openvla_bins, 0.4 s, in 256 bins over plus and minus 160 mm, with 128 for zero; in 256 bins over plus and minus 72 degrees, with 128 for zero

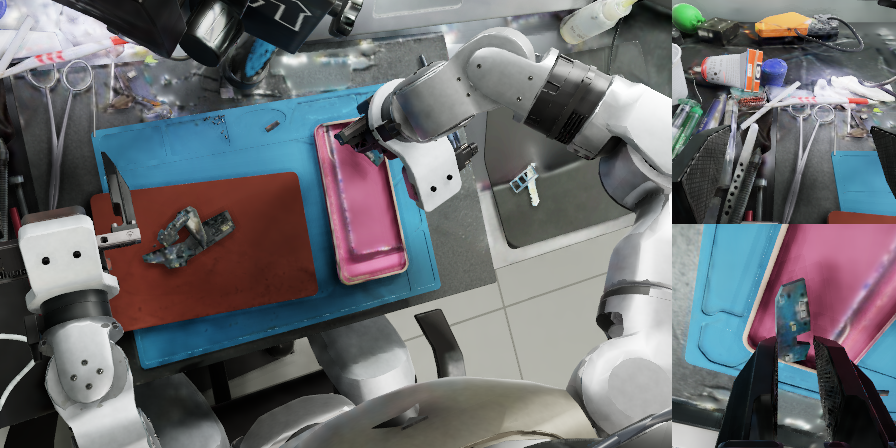R 29 -92 735, -33 6 94, -78 55 -31, 18. L -228 -42 570, -29 -91 31, 93 -19 32, 82. Camera 702, 33 -6 -94

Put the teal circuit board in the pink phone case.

127 129 132 128 128 128 0 128 128 128 128 128 128 255
